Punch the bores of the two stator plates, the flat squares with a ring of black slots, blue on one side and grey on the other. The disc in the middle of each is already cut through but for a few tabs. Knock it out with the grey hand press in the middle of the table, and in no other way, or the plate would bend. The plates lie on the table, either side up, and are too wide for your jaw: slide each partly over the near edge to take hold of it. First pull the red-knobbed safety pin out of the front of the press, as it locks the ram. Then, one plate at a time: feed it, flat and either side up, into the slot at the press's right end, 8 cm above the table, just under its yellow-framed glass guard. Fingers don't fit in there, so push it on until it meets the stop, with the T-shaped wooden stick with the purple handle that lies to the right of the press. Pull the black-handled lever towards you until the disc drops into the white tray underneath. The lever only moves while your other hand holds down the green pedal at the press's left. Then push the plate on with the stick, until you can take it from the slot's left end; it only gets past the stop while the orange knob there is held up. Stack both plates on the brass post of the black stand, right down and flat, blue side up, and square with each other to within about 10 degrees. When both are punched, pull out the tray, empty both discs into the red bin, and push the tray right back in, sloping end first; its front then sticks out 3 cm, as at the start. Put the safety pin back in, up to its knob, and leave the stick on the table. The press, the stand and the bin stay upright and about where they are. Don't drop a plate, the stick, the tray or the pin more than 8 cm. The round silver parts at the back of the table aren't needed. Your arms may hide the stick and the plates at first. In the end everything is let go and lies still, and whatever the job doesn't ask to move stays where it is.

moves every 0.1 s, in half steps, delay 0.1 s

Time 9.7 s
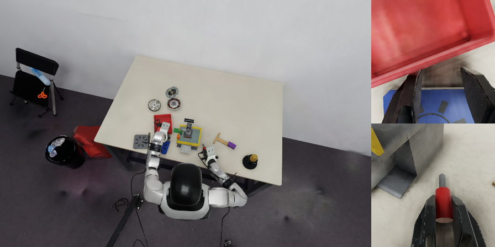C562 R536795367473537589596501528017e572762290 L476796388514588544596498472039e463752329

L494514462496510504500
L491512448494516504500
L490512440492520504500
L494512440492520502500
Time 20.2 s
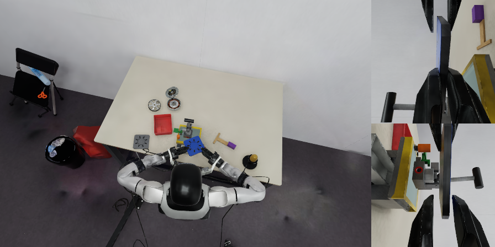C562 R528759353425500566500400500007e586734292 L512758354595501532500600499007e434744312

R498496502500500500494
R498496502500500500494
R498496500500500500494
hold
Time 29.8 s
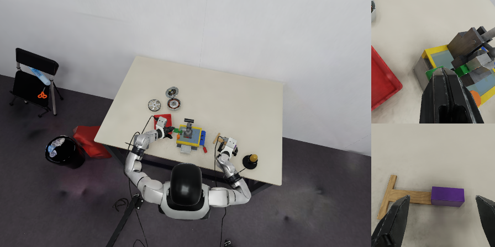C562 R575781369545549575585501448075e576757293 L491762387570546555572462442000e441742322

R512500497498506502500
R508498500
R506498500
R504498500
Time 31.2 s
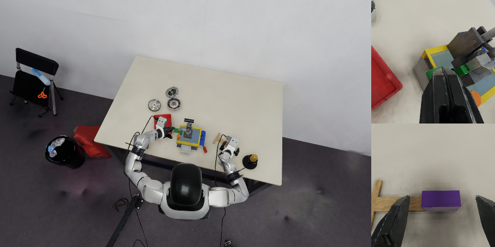C562 R579788372547550572583502445075e574759295 L491762387570546555572462442000e441742322

R511538515
R504520508
R498510504
R496502504502498498460
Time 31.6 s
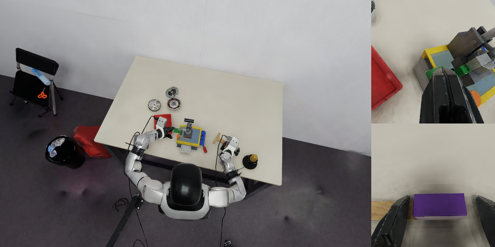C562 R582793373548550572583501444075e572760297 L491762387570546555572462442000e441742322

R494500504502498498460
R492500502502498500460
R494500502502498500460
R494500502500498500460
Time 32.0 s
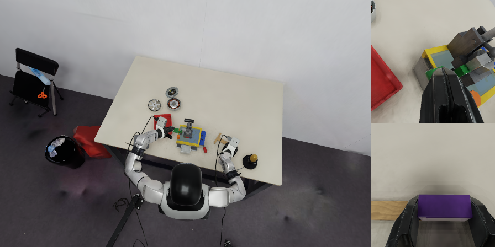C562 R582793374548550572583501444050e572761297 L491762387570546555572462442000e441742322

R496500500500498500460
R496476500
R496452500
R482436499500484500490
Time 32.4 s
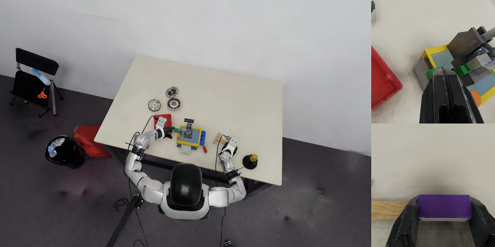C562 R580790374547550573584501446050e573759297 L491762387570546555572462442000e441742322

R468430498500472500490
R440428498500454502490
R418432495498444502490
R426454497498454504490
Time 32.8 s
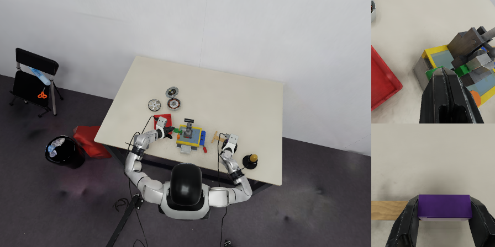C562 R574779374533548581593499463050e577754296 L491762387570546555572462442000e441742322

R442476500498468504490
R470488502500486502490
R492492500
hold
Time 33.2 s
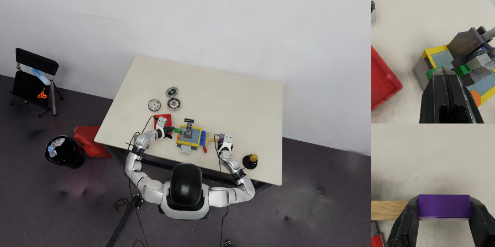C562 R565774374517549586598500481050e580751295 L491762387570546555572462442000e441742322

R504498500
R504498500
R504498500
R504498500
R504498502
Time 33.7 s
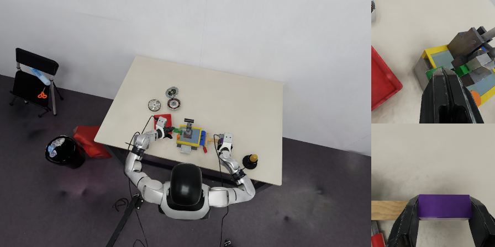C562 R564774374517549586598500481050e580751295 L491762387570546555572462442000e441742322

R504498502
R504498502
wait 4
R488500503
R478500503
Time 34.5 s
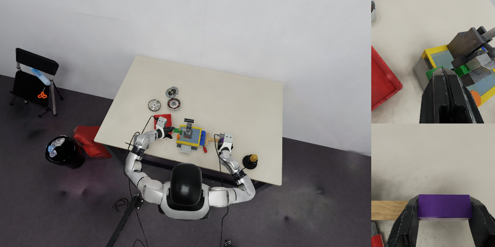C562 R565774374517549586598500481050e580751296 L491762387570546555572462442000e441742322

R468504504498498502490
R464508502
R462506504
R462506504
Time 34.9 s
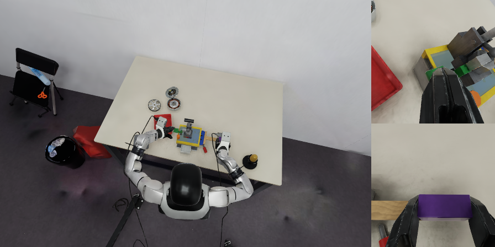C562 R560773375518548586598500480050e578752299 L491762387570546555572462442000e441742322

R462508502
R462508502496496500490
R462506502 L506518500
R464506502 L514536497
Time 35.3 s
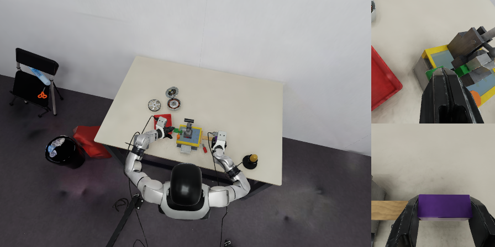C562 R555773376517549586598500480050e575754302 L492762387570546555571461442000e441743322

R466508502 L512542497
R464506502 L506536500
R466504504 L500530502
R466504504 L496536500
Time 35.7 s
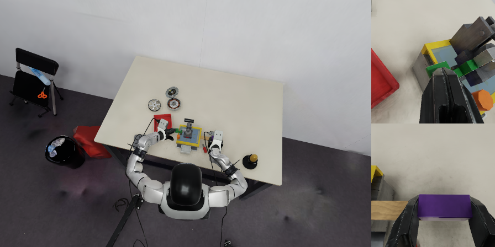C562 R551774377517550585598500481050e573755304 L493767387570544556571461441000e442746321

R474506502 L496530498
R484504499 L498520496
R484514499503494512490 L498514496
R484522499503494524490 L500514494
